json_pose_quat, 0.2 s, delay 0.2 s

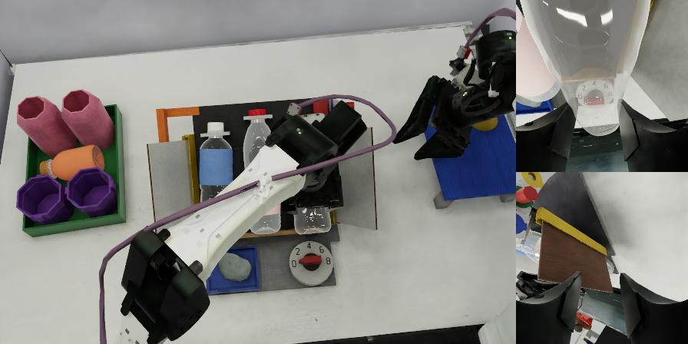R 373 -251 180, 25 44 -86, -42 -75 -50, 49. L 298 -65 126, 23 -11 -97, -5 -99 10, 51. Camera 5 46 888, 43 -3 -90, -10 -99 -2
{"right": {"position": [0.373, -0.251, 0.180], "rotation": [0.252, -0.934, 0.244, -0.068], "gripper": 0.049}, "left": {"position": [0.298, -0.065, 0.126], "rotation": [0.052, 0.992, -0.019, 0.117], "gripper": 0.051}}

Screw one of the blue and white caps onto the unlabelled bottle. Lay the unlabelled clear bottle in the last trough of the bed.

{"right": {"gripper": 0.050}, "left": {"position": [0.312, -0.063, 0.111], "rotation": [0.035, 0.991, -0.025, 0.130], "gripper": 0.011}}
